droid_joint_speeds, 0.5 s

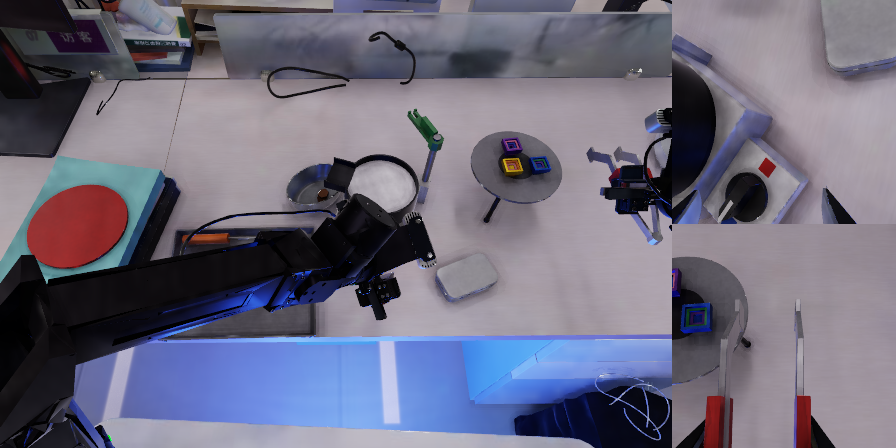R joints -20 80 71 -38 -15 -16, 382 -383 209, 68 3 -73, 5 -100 1, 44. L joints -50 102 68 -14 -9 28, 317 -47 97, 50 -42 -76, -86 -34 -37, 59. Camera -2 9 722, 51 2 -86, 4 -100 0

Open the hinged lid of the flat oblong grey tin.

[0.00, 0.00, 0.00, 0.00, 0.00, 0.00, 0.53, -0.18, 0.68, 0.78, -0.01, 0.15, -0.41, 0.15]
